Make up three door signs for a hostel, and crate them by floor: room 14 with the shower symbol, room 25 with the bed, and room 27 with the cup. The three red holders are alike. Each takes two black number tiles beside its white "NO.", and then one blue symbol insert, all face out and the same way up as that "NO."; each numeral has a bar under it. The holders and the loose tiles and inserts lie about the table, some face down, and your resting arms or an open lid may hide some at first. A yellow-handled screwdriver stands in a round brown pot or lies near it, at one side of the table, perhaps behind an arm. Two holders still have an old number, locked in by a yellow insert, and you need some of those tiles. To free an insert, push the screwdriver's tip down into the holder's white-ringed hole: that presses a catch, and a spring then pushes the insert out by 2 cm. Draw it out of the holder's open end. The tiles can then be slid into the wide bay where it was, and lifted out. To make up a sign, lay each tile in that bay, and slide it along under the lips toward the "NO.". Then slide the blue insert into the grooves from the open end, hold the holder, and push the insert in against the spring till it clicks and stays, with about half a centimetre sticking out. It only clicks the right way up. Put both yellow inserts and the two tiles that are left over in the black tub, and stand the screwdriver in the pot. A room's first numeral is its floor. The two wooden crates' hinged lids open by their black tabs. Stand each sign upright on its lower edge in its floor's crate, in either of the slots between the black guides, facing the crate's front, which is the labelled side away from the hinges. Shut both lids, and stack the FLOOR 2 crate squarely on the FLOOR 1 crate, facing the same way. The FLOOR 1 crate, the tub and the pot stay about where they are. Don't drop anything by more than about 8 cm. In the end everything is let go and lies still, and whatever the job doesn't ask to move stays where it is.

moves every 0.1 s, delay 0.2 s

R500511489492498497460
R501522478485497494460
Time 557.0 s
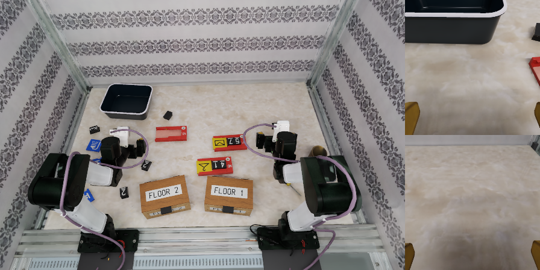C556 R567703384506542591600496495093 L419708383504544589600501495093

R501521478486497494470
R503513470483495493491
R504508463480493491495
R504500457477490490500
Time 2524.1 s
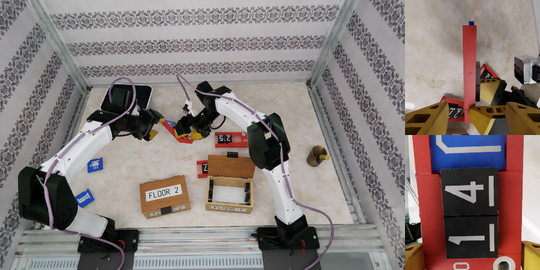C556 R477694373431567474559574532070 L457677376550574545553433552044

L505514503
L504514502497499500500
L503515501497499500500
L503515501496499500500
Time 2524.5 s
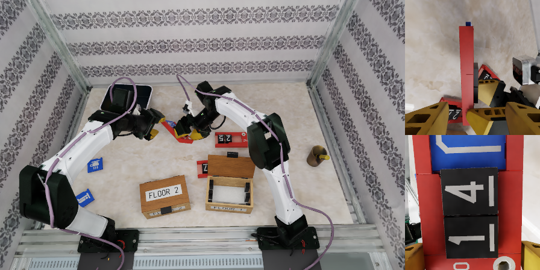C556 R477694373431567474559574532070 L458677376550573545553432551044

L502514500497499500500
L500511499497499501500
L500507498
L499503500
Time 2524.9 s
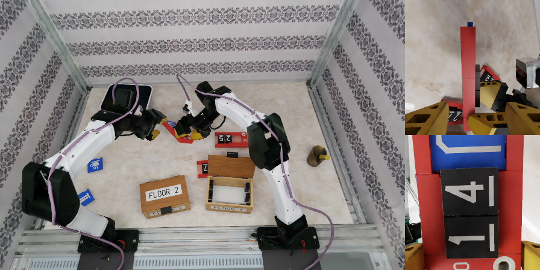C556 R477694373431567474559574532070 L459680377550574544553433552044

L499502500
L498501500
L498501500
hold
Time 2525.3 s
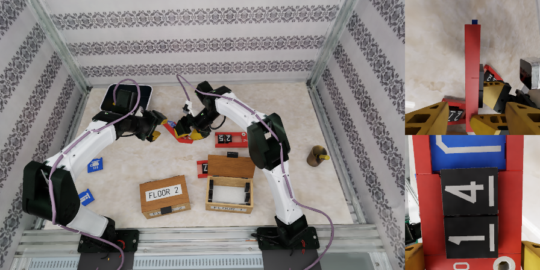C556 R477694373431567474559574532070 L459681377551575543553433553044

hold
L504503506504498499500
L508504513508496498500
L512510512507497499500
L512509511506498499500
L510507510505498499500
L507506508504499499500
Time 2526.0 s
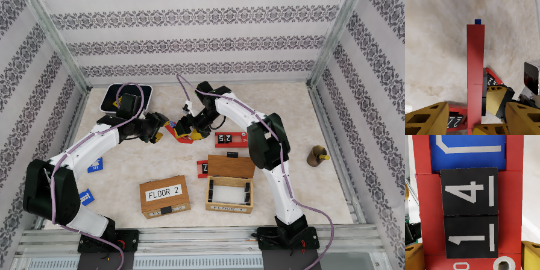C556 R477694373431567474559574532070 L462685378550573546552432552044

L505503507503499499500
L504503506
L504504505
L505506504501500500500
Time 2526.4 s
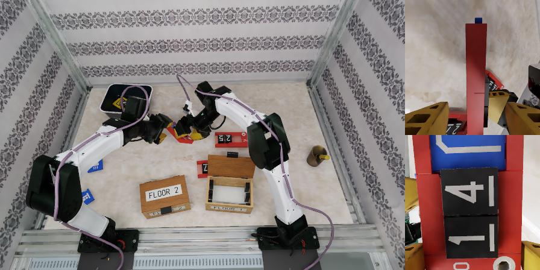C556 R477694372431567474559574532070 L463687379550572548551431551044

L505507503
L505506503500500501500
L503502503
L502500503
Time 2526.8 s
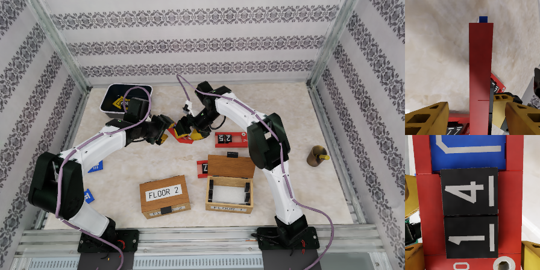C556 R477694372431567474559574532070 L465690379550573547551432552044

L501497503
L501496503
L501496503
L501496503
L501496503
L501496503
L501496503
L501497502
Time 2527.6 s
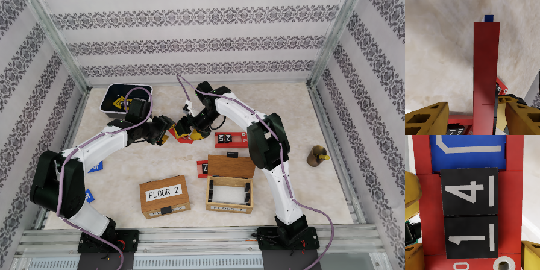C556 R477694372431567474559574532070 L465691379549573547552432552044

L501497502
L501497502
L501497501
L501497501
L501497501
L500497502
L500497502
L500498501
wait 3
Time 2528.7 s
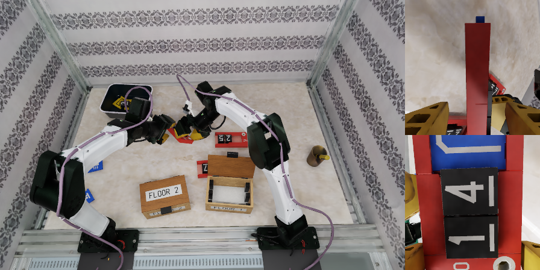C556 R477694372431567474559574532070 L465690380549573548552431551044

L499501500500500500464
L499501500500500500464
L499501500500500500481
L500501500500500499493
L500501500500500499493
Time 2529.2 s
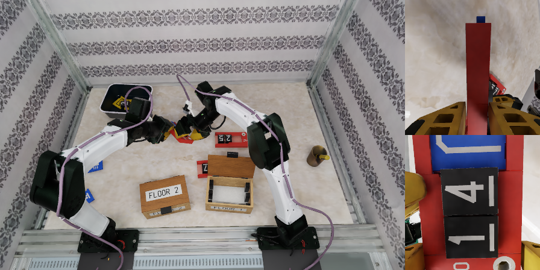C556 R477694372431567474559574532070 L465690380549573548552431551016

L500500500500500499493
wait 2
R500500500500500500522
R500500500500500500522
R500501500500500500515
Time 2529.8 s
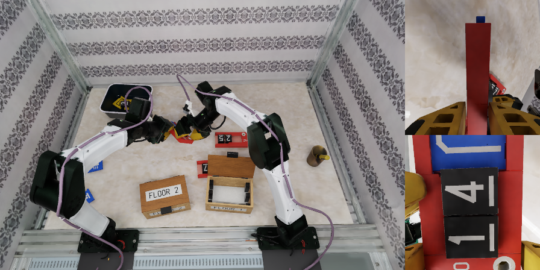C556 R477694372431567474559574532073 L465690380549573548552431551016

hold
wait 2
R510497499499499498500
R519492498497499497500
R525484502499499497500
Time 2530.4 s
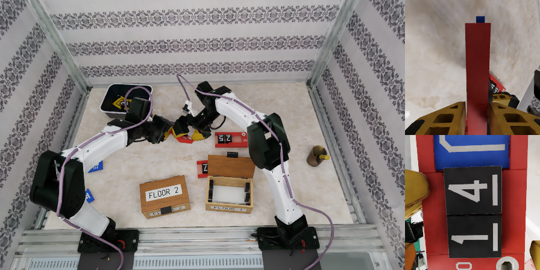C556 R476694372430566473558574532091 L465690380549573548551431551016

R527477508501500498500
R524473510503499500500
R518477506503499500500
R515482504505499500500
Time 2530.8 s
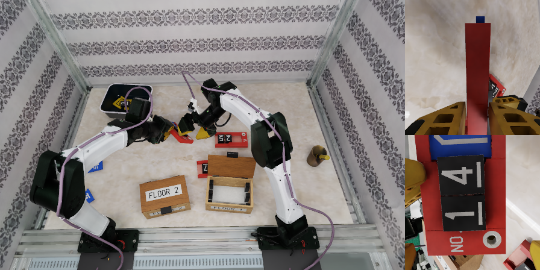C556 R483690375431567473560574532091 L465690380549573548551431551016

R513487504507500500500
R510488504507501500500
R506494502505501500500
R501501501503501499500
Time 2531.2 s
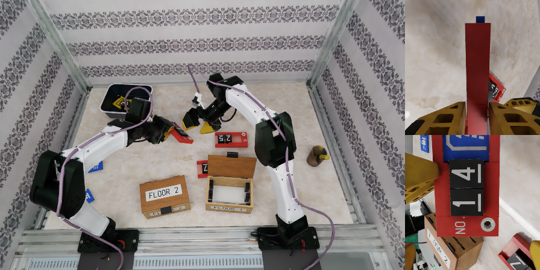C556 R487686375430567475558573535091 L465690380549573548551431551016

R497507500
R495509500501500498500
R494506500
R493504500
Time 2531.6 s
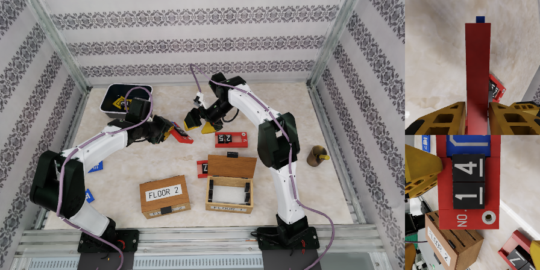C556 R488686375430567476558573535091 L465690380549573548551431551016

R494504500
R496504500
R497503501
R498503501
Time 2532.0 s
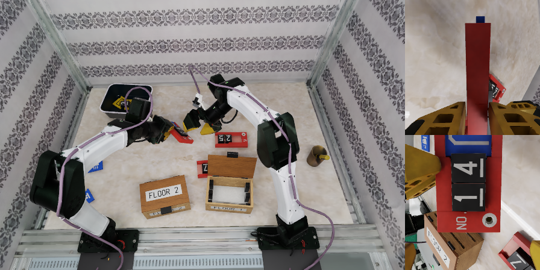C556 R486687374430567476558573536091 L465690380549573548551431551016

R498502501
R498502501
hold
hold
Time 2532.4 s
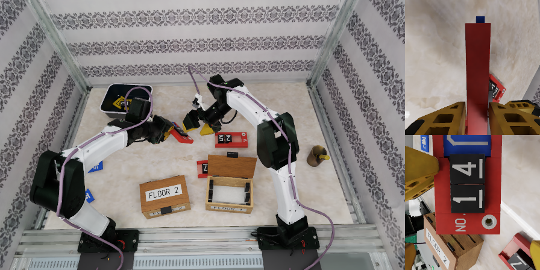C556 R486687374430567476558573535091 L465690380549573548551431551016

hold
hold
hold
hold
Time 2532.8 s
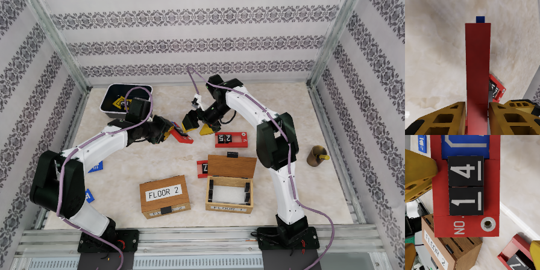C556 R486688375431569477560572536091 L465690380549573548551431551016

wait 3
R494502500498500500500
R487505500497501500500
R483508500496500500500
R481510501497500501500
R482513503
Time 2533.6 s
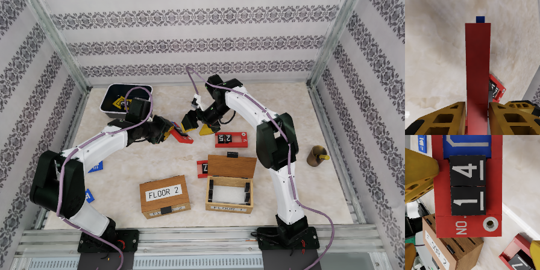C556 R485687374431569477560572535091 L465690380549573548551431551016

R485517505
R488518505497500500500
R490521503496500499500
R491523502495499499500
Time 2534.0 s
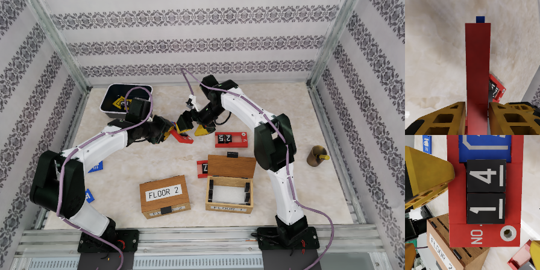C556 R480686373430568477559572536091 L465690380549573548551431551016

R490525501495499499500
R490527501495499499500
R492525502496500499500
R494524502496500499500
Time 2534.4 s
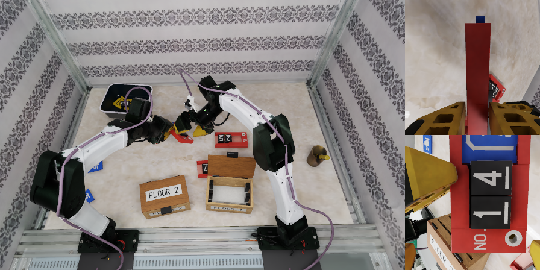C556 R479687372430568476559573536091 L465690380549573548551431551016

R496524502495500498500
R497523501495500498500
R497522501495500498500
R497522501495500498500
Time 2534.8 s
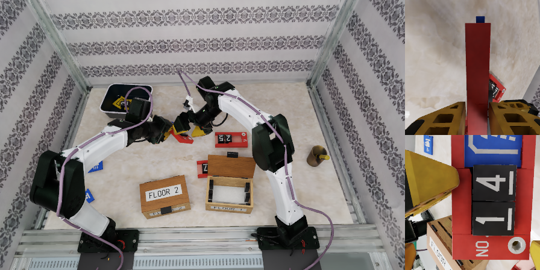C556 R478688372430568477558573537091 L465690380549573548551431551016

R498521501495500498500
R498515501496500499500
R499505500
R499497500
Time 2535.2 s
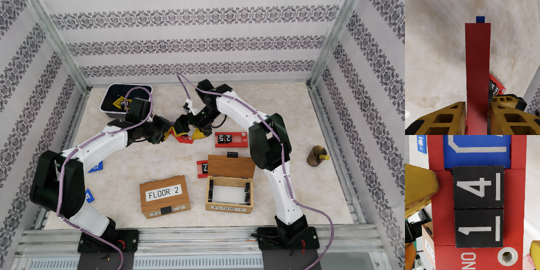C556 R477694373432568474560573533091 L465690380549573548551431551016

R499495500
R499495500
R499495500
R499495500
R499495500
R499495500
R500496500
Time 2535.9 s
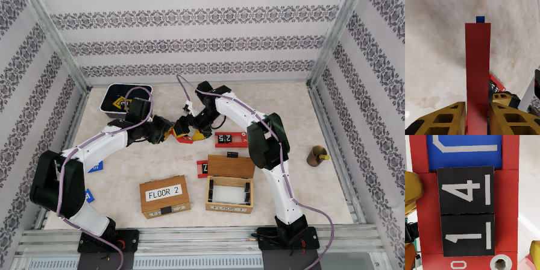C556 R477694373432568474560573533091 L465690380549573548551431551016

R500496500
R500496500
R500497500501500500469
R500497500501500500469
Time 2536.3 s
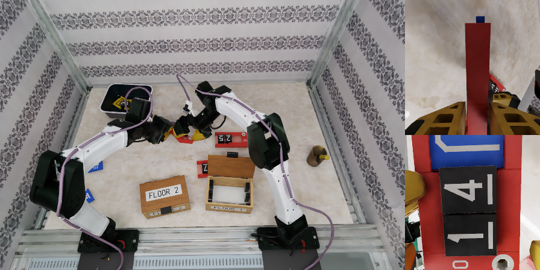C556 R477694372431568473560573533091 L465690380549573548551431551016

R500497501501500500483
R500497501501500500490
R500497501501500500490
R500497501501500500490
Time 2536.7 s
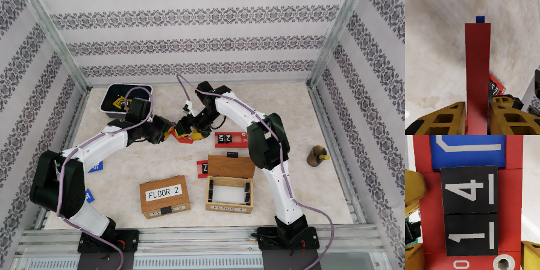C556 R477694372431568473560573532070 L465690380549573548551431551016

R500497501
R500497501
R500497501 L500500500500500501522
R500498501 L500500500500500501522
R500498500 L499501499499500501515
L498501499
L498501499
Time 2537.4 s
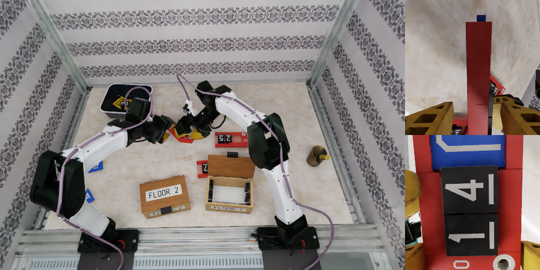C556 R477694373431568474559573533070 L465690380550572548551431551036

hold
L493499491497500502500
L486497484494501502500
L481486476494501502500
L478479474495502502500
L479477475496502502500
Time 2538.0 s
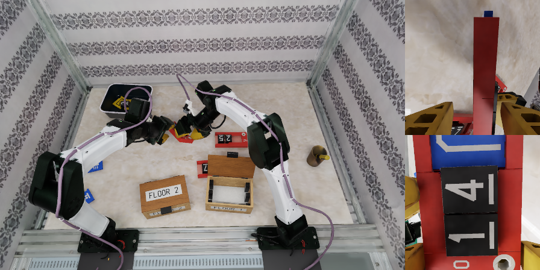C556 R477694373431568474560573533070 L463689377549574546551433553036

L485480486497503501508
L489483496498502501508
L492486502
L494488503499502500500
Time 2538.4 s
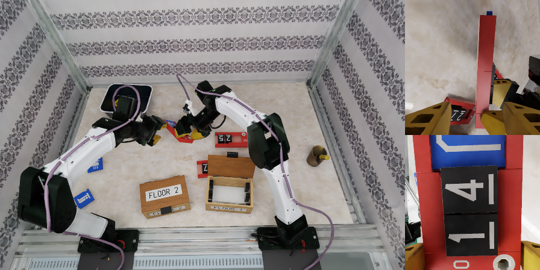C556 R477694373431568474560573533070 L458681374549574545551433554044

L496494501
L499502501
L502507501498502501500
L504509503
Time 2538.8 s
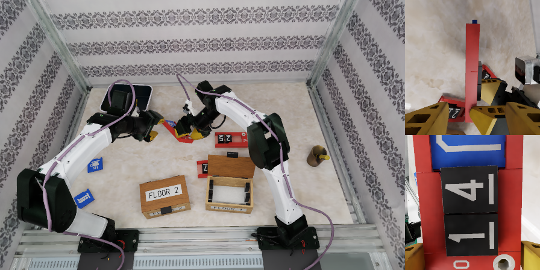C556 R477694373431568474560573533070 L457677375550573546550432554044

L506511504
L507512506
L506510506
L505507505
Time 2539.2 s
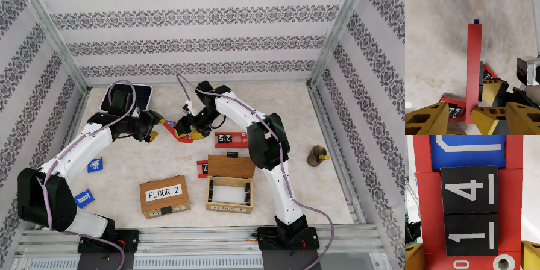C556 R477694373431568474560573533070 L457678375550574545550433554044

L504505504
L504505504
L504505504
L504505504
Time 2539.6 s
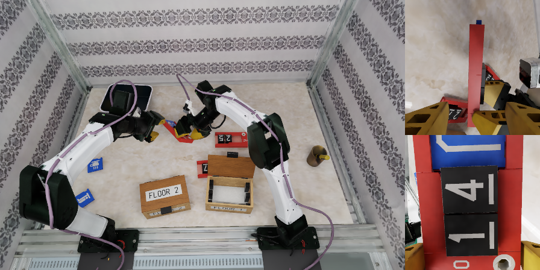C556 R477693373431568474560573533070 L457679375550574545550433555044

L503504503
L502502503
L501499502
L500499502
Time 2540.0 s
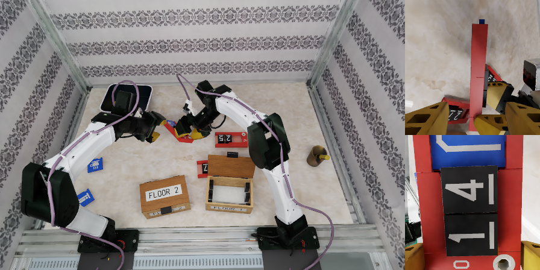C556 R477693373431568474560573533070 L458681376550575544551434555044

hold
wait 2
L504501508505498500500
L509502514509497499500
L512509513508497499500
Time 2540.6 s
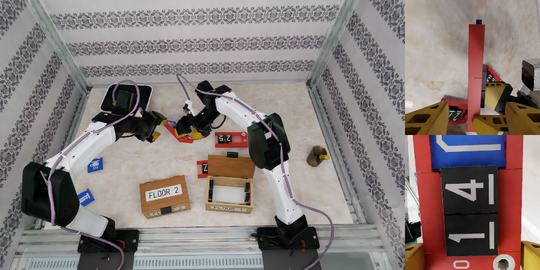C556 R477693373431568474560573533070 L459680376551574545551433554044

L510519507504497500500
L505526502500497501500
L503526500498497501500
L500520499498497501500
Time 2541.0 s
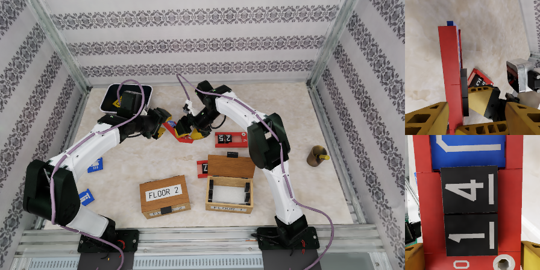C556 R477693373431568474560573533070 L464680380552569550550428547044

L499518499498498501500
L499519497497498501500
L499522496496498502500
L499524495495498502500
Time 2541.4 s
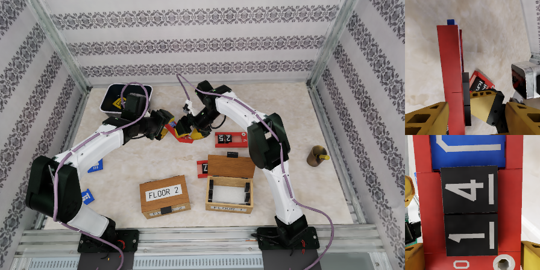C556 R477693373431568474560573533070 L465683381552568551550427547044

L499523495495499502500
L497520495496498502500
L496518494496498502500
L496516494496498502500
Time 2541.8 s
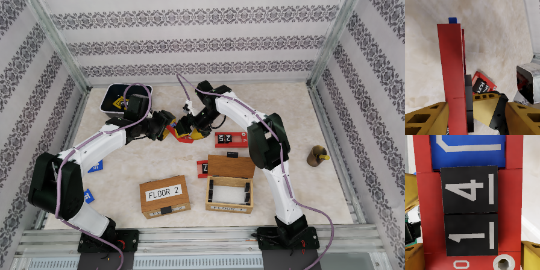C556 R477694373432568474560573533070 L466685382552569550550428547044

L496516494496498502500
L496516494496499502500
L496516494496499502500
L496515494496499502500
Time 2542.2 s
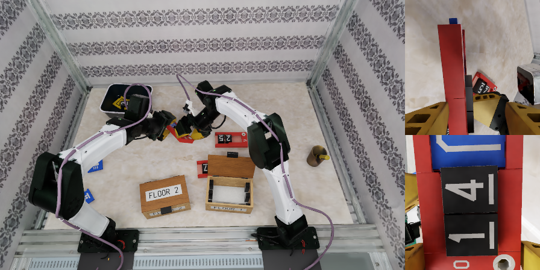C556 R477694373432569474560572533070 L466685382551569551550428548044

R499498500 L496513494496499501500
R499498500 L498508496
R499498500
R499498500 L500497501
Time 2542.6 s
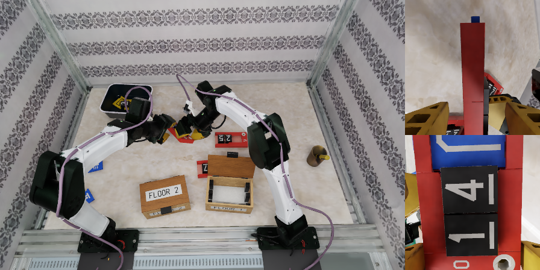C556 R477694373432569474561572533070 L466690380550572548551431551044

L500497501
L500496501
L500497501
L500497501
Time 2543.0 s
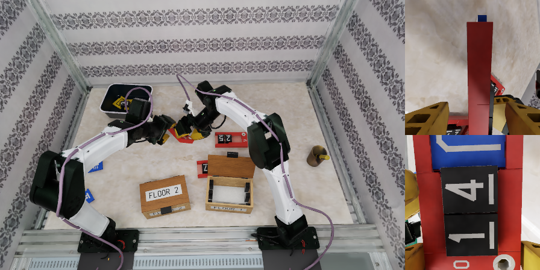C556 R477694372431568474560573533070 L466690380550572548551431551044

L500497500
L500497500
L500497501
L500497500
L500497500501500500464
L500497501501500500464
L500497500501500500481
L500498500500500500493
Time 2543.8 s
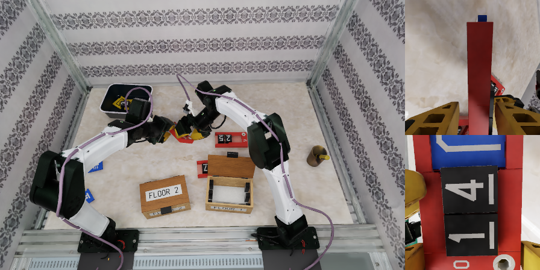C556 R477694372432568474560573533070 L466690380550572548551430551016

L500498500500500500493
L499498500500500500493
L500498500
L500498500
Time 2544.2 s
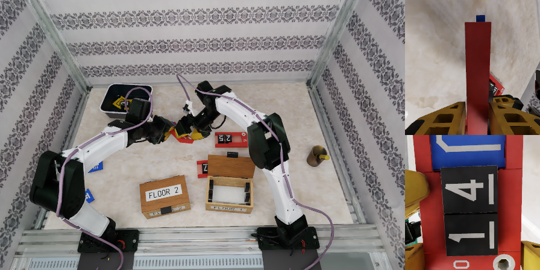C556 R477694372432568474560573533070 L466690380550572548551430551016

R500500501501500500522 L500498500
R500500501501500500522 L500498500
R500500501501500500515 L500497501
R501501502 L501494504
R501501502 L502493505504500499490
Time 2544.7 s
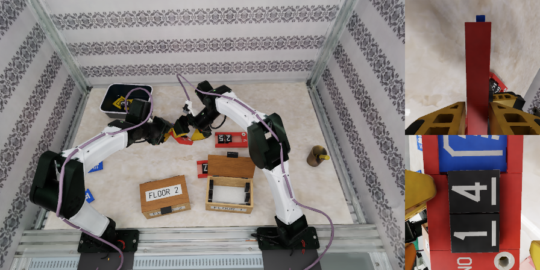C556 R477693372431567473559574533091 L465691379549574546551432553016

R501501502 L502493505504500499490
R510497500499500498500 L502493505503500499490
R519492498497499497500 L502493505503500499490
R526485502498499497500 L502493505503500499490
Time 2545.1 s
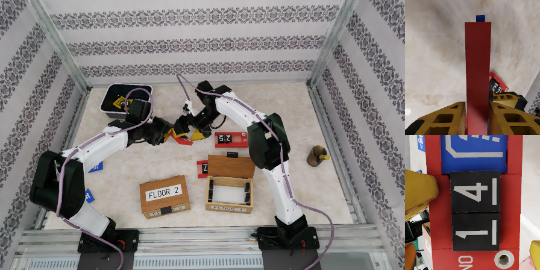C556 R477693372431567473558574534091 L465691379549574546551433553016

R531482504498500497500 L502494504503500499490
R530484504498500497500 L502496503
R524490499497499497500 L501497502
R519494497500500497500 L501498501
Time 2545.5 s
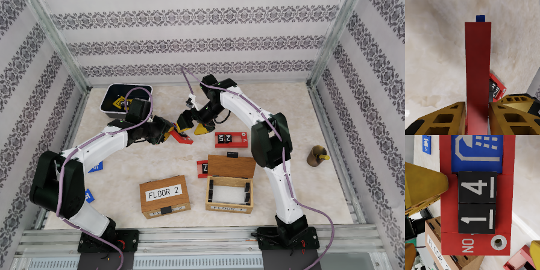C556 R483686377430567476557573537091 L465690380549573548551431552016

R516498497502500498500
R514501497
R510509496499501497500
R505517495497501496500
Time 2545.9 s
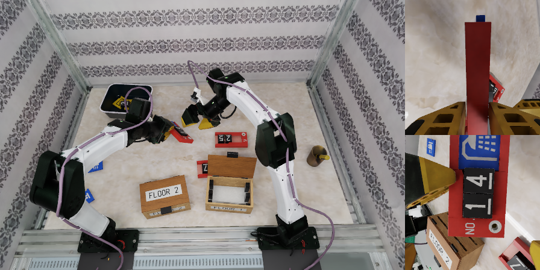C556 R486681377429567479556572541091 L465690380549572549551431551016

R502522493495501495500
R500522494495501495500
R498520494496501496500
R498520493495501495500
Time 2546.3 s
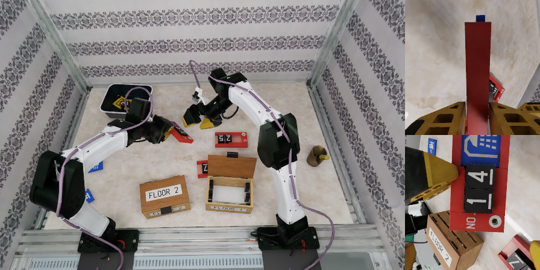C556 R487681377429567479556572541091 L465690380549572549551431551016

R498519493495501495500
R500516494496501496500
R501516495496502496500
R502516495495502495500
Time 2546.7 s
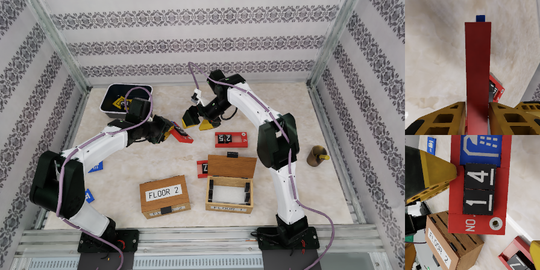C556 R485683376429567479556572542091 L465690380549572549551431551016

R502514496496502495500
R502511496497501496500
R502511497497501496500
R502508498498500497500
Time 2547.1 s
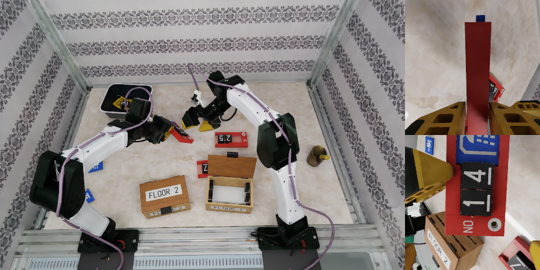C556 R485684375430568478557572539091 L465690380549572549551431551016

R501504500
R501503500
R501503499
R500502500
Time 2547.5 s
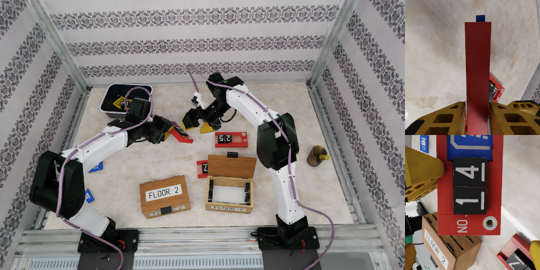C556 R486686375431569478559571539091 L465690380550572549551431551016

R500502500
R500502500
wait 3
R500502501
R500503501
R500504500
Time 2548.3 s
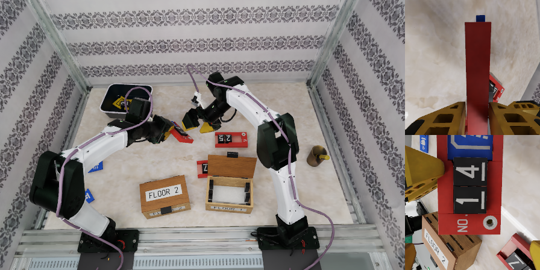C556 R486685375431569478559571539091 L465690380550572549551431551016

R500504500
R500504500
R500503500
hold
